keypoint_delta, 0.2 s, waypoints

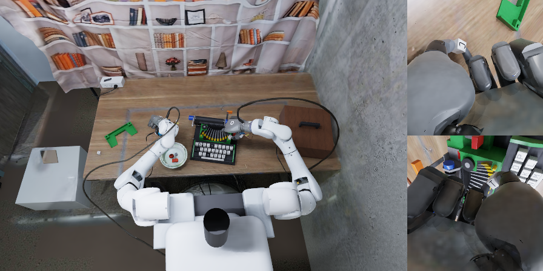R 130 1182 628, 8 99 13, 72 4 -69, 15, tips -44 -152 230, -44 -175 231, -14 -138 140, 5 -143 133, 20 -150 124. L -298 1297 717, -47 84 -27, -49 1 87, 14, tips -61 156 218, -62 179 218, -32 150 130, -9 154 129, 2 168 111. Camera 1332, -1 88 47, 100 1 0

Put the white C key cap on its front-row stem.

R457513491483499495485500517 L520522524464457460464458470m500500500l500500500
